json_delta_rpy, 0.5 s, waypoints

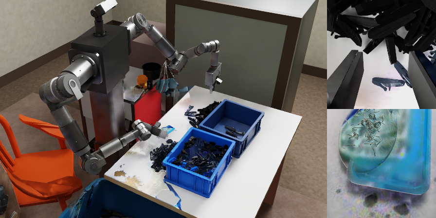R 283 90 17, 16 72 -67, 98 -22 0, 80. L 507 396 183, 1 0 -100, -12 -99 0, 28. Camera 874 -1473 1332, -28 78 -56, 94 34 0

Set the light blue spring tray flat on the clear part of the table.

{"right": {"position": {"x": -7.7, "y": -13.5, "z": 60.6}, "rotation": {"roll": 0.4, "pitch": -0.2, "yaw": -0.4}}, "left": {"position": {"x": 0.1, "y": -0.1, "z": -0.1}, "rotation": {"roll": 0.1, "pitch": 0.0, "yaw": 0.0}, "grip": 0.37}}
